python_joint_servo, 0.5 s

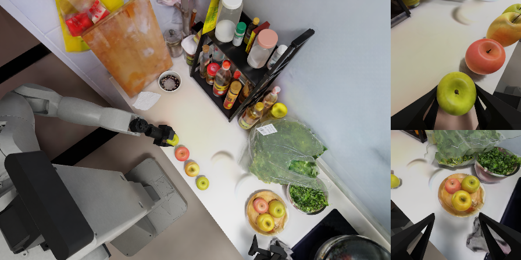R joints -7 -99 55 106 -68 5 16, 424 -488 140, 57 43 -70, 61 -80 0, 89. L joints -3 55 -44 -116 31 29 5, 377 120 33, 42 -56 -72, -80 -60 0, 58. Camera 341 -112 1110, 14 18 -97, 79 -62 0
right.servo_j([-0.124, -1.724, 0.953, 1.844, -1.193, 0.094, 0.277])
right.gripper.move(0.089)
left.servo_j([-0.058, 0.959, -0.762, -2.026, 0.547, 0.502, 0.079])
left.gripper.move(0.058)

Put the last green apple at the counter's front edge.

right.gripper.move(0.090)
left.servo_j([-0.064, 0.954, -0.765, -2.018, 0.537, 0.487, 0.073])
left.gripper.move(0.017)
